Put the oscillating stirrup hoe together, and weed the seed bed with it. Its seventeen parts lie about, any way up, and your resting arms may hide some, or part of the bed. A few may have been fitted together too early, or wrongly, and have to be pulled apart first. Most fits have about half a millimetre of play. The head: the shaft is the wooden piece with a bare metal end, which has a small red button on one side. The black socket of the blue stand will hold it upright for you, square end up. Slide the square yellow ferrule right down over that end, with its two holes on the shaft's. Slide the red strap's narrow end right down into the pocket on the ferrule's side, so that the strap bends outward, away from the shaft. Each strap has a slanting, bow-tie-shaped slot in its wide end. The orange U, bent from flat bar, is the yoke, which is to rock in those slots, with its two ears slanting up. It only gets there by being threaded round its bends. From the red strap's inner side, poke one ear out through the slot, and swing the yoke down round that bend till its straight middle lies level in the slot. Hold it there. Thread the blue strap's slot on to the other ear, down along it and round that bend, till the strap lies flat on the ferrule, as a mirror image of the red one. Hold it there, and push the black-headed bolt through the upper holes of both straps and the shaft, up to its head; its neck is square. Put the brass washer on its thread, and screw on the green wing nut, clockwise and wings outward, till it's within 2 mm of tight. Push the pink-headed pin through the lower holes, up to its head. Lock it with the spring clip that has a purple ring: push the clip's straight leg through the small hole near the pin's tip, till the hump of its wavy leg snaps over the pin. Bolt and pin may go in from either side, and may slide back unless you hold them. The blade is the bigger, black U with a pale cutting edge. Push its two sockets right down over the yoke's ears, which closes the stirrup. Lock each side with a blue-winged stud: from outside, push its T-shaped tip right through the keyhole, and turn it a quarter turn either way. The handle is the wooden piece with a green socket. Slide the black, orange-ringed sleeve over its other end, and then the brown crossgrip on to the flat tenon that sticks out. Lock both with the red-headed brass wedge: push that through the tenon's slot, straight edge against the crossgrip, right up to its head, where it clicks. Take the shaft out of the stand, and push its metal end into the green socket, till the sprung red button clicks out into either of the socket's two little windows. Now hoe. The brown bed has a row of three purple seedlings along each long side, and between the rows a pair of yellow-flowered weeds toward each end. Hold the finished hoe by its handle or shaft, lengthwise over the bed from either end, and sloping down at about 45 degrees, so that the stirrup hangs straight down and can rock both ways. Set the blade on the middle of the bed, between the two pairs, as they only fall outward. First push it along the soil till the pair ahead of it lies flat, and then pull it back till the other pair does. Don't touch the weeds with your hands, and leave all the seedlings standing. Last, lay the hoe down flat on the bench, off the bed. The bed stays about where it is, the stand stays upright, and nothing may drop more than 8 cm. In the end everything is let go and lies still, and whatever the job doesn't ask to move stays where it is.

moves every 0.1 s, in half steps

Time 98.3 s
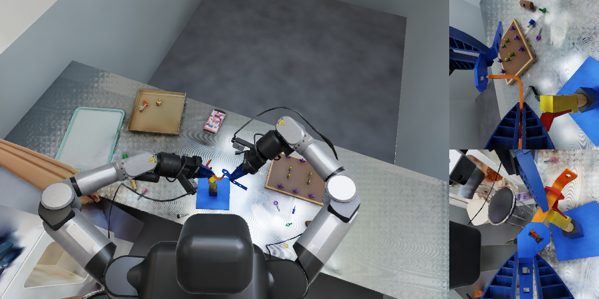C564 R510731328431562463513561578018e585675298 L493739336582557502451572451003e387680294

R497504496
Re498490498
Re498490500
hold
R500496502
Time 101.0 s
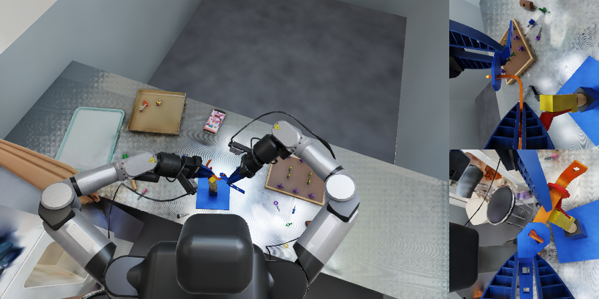C564 R508735326431563463514561578018e585674298 L493739336582557502451572451003e387680294

R495510493
R493510493
R495508495
R498508498505490507490
R500512500512480514490
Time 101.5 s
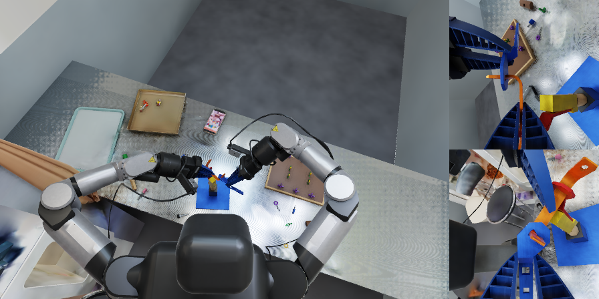C564 R507737325431561462507558581018e585675298 L493739336582557502451572451003e387680294

R498514500514478516490
R498514500514478514490
R498508498507486507490e487504510
hold
hold
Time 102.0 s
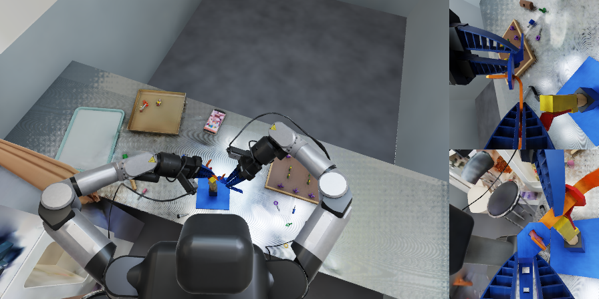C564 R506739325431559458492552585018e582678300 L493739336582557502451572451003e387680294

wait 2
R500500498
R498502498
R497504496
R495506497
R493508495507510507490
R491510495516520514490
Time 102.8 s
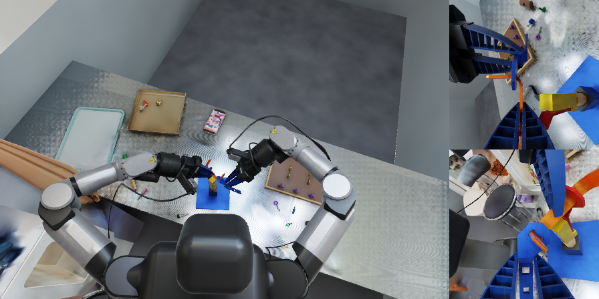C564 R505740325427558464495548588018e586678297 L493739336582557502451572451003e387680294

R493508493516524516490
R493508493516522516490
R493508495516522516490
R493506495516522516490
R493506495516522516490
